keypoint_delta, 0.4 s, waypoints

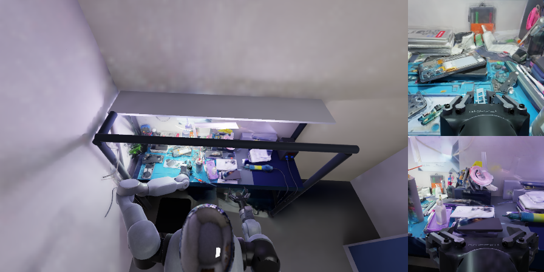R 254 1130 469, -10 29 95, 99 0 10, 102. L -109 1226 733, 6 51 86, 100 0 -7, 25. Camera 1239, 2 77 64, 100 -2 0

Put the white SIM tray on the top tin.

L501505499495502500504502499
